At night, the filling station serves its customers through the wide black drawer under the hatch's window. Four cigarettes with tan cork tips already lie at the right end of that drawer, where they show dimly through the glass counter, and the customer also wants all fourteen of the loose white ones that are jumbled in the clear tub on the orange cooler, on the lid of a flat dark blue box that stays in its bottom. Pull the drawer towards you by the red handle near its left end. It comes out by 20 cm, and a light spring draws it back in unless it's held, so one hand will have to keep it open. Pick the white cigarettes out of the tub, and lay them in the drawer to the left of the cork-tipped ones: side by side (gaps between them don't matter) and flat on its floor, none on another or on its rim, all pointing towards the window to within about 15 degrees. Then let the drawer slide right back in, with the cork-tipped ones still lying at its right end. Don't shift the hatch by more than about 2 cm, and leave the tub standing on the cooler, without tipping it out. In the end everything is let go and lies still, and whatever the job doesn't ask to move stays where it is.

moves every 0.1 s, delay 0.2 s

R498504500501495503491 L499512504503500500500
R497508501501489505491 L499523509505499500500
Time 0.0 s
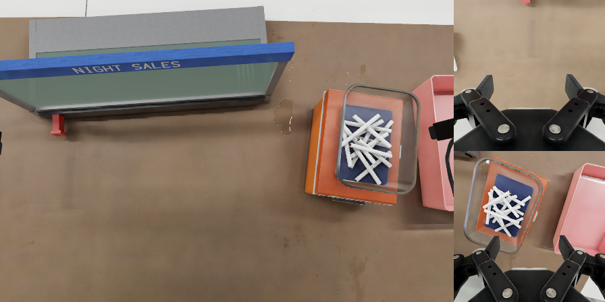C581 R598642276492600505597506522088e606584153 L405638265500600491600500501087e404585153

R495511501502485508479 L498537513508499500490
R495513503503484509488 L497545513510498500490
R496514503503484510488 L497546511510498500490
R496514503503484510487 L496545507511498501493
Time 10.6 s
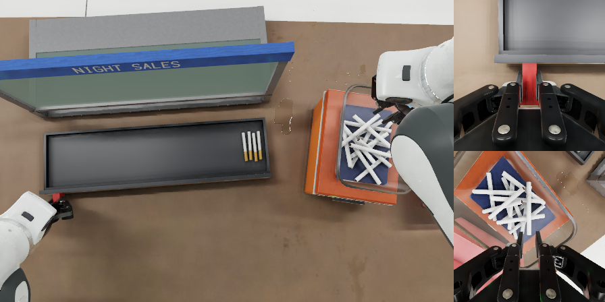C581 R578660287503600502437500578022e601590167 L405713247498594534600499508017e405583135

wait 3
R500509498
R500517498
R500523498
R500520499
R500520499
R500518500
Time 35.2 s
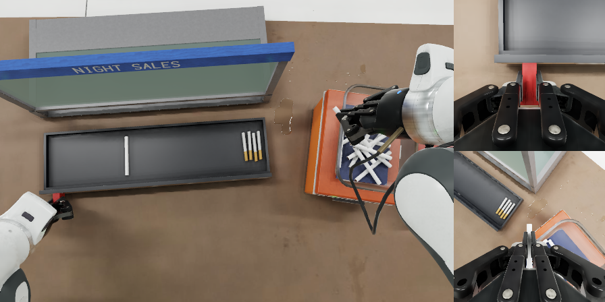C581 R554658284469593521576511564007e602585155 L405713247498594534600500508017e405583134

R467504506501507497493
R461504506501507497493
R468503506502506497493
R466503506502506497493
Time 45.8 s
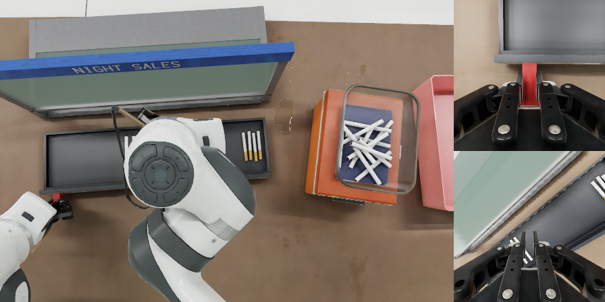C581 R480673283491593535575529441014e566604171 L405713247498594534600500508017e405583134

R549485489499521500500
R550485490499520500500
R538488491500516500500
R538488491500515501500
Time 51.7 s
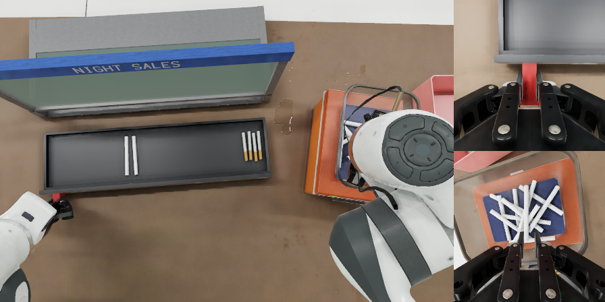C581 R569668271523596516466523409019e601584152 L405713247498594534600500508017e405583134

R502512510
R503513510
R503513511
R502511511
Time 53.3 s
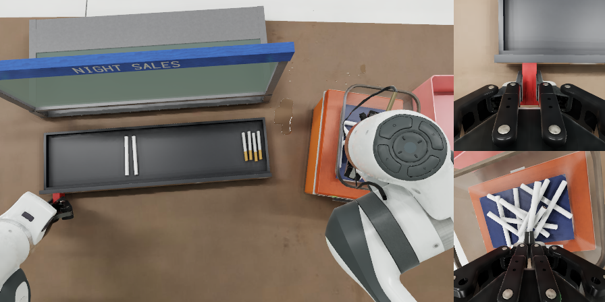C581 R570673274524596517466525409000e599585154 L405713247498594534600500508017e405583134

R500500498
R500500498
R501500498
hold
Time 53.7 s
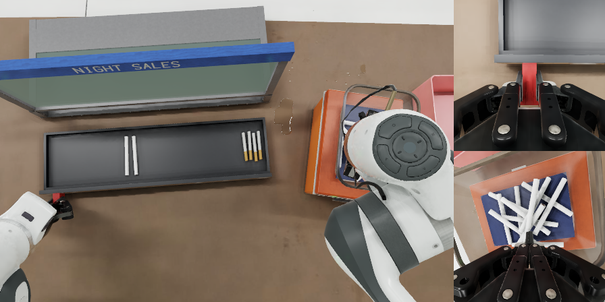C581 R570673274524596517466525409000e599585154 L405713247498594534600500508017e405583134

hold
hold
hold
hold
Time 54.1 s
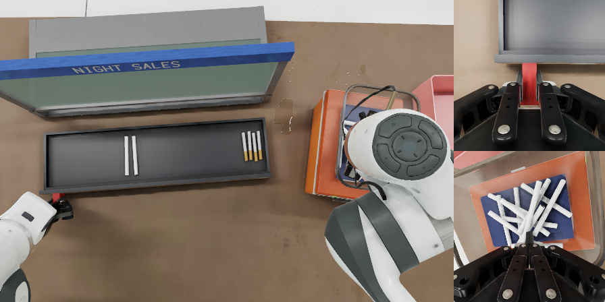C581 R570673274524596517466524409000e599585154 L405713247498594534600500508017e405583134

hold
hold
hold
hold
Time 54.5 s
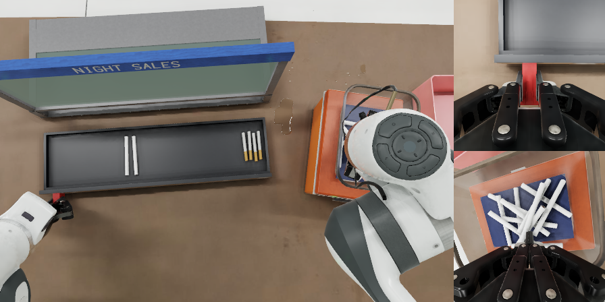C581 R570673274524596517466524409000e599585154 L405713247498594534600500508017e405583134

R498492499500500501514
R497483498
R497467498500500501512
R497455497
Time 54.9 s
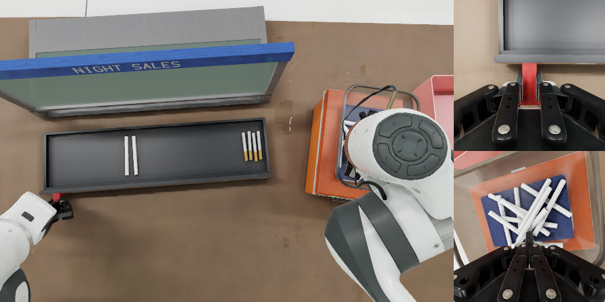C581 R570671274524596516466524409013e599585154 L405713247498594534600500508017e405583134

R498448496500499501506
R499446495499499502508
R500461495499498502508
R501477495499498502500
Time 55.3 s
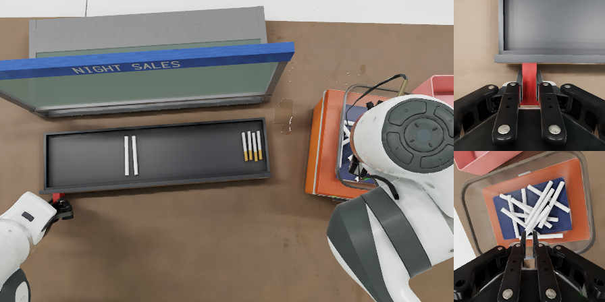C581 R569657275526595516465525410020e599585153 L405713247498594534600500508017e405583134

R500492495499498502500
R500499494499498502500
R499500494499498503500
R500500494499498503500
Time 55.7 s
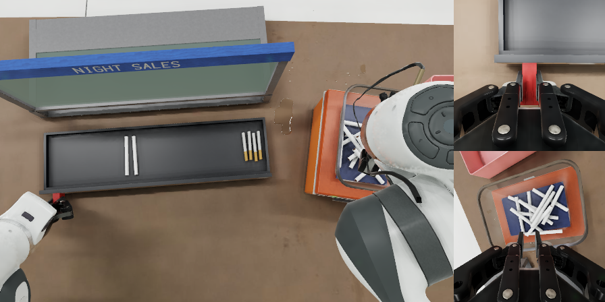C581 R569653275526595517465525410020e599585153 L405713247498594534600500508017e405583134

R500500494499498503500
R500500495
R500500495
R500500496
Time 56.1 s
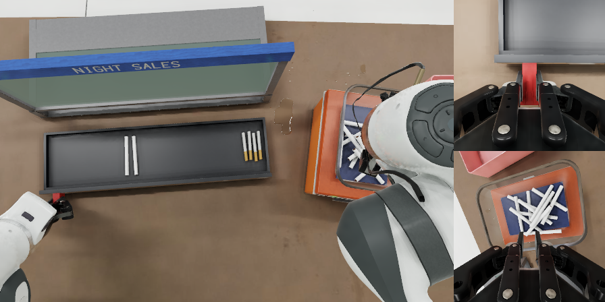C581 R569653275524596516466524409020e600585153 L405713247498594534600500508017e405583134

R499501497
hold
R499501501
R499501502
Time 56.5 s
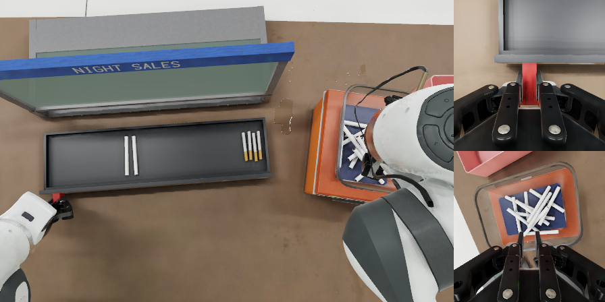C581 R569653273523596516466523409020e601584152 L405713247498594534600500508017e405583134

R499501503
R500500502
hold
hold
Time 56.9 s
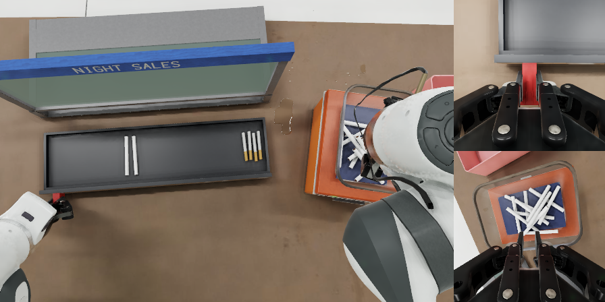C581 R569653273523596516466523409020e601584151 L405713247498594534600500508017e405583134

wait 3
R506501502499500504500
R511502503498500508500
R520503505496499515500
R527503505494498519500
R531503503494498522500
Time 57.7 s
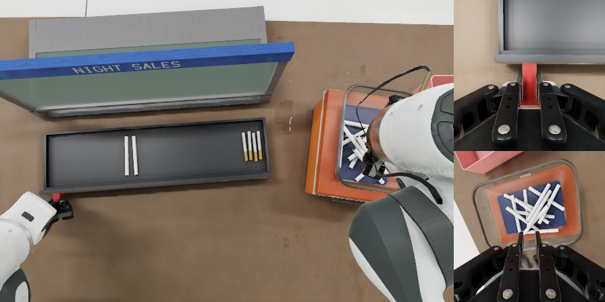C581 R572654274514598513464517408020e603584152 L405713247498594534600500508017e405583134

R531502502494498523500
R528503501494497523500
R525503500494497522500
R517503499495497516500
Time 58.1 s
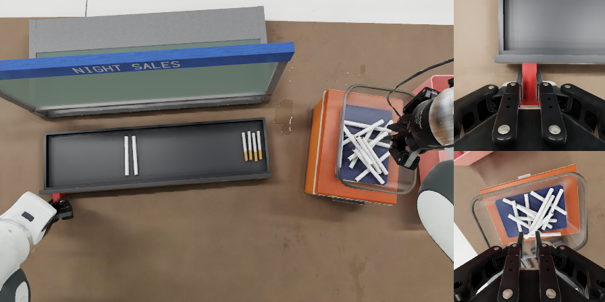C581 R581655276489599507463502407020e606584152 L405713247498594534600500508017e405583134

R514503499495498513500
R509504501495498512500
R509505502495497511500
R510506505496497509500
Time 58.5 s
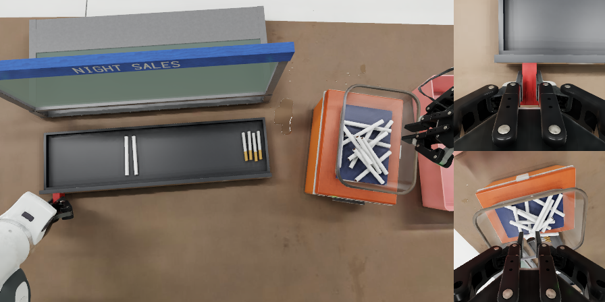C581 R586654275474596504464494407020e608584153 L405713247498594534600500508017e405583134

R508505506496498505500
R506503507497498504500
R505502507496498504500
R506502507496497505500
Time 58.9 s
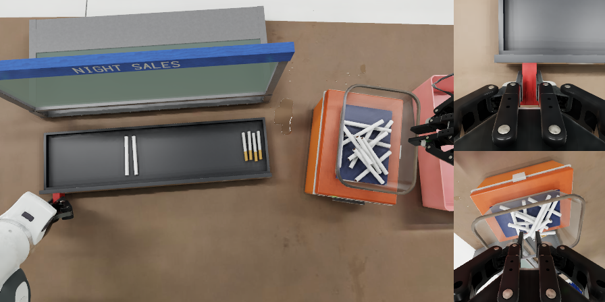C581 R589655275464593501465488407020e608585155 L405713247498594534600500508017e405583134

R509503508496497505500
R507503508497498504500
R504503507498498501500
R501502506
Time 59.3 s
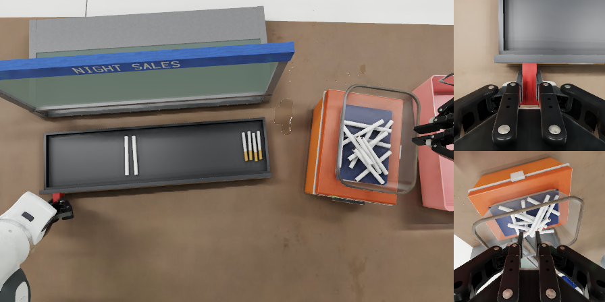C581 R591656276458591500467484407020e608585156 L405713247498594534600500508017e405583134

R498501505498498499500
R498500505498498499500
R498501505498498499500
R499502505
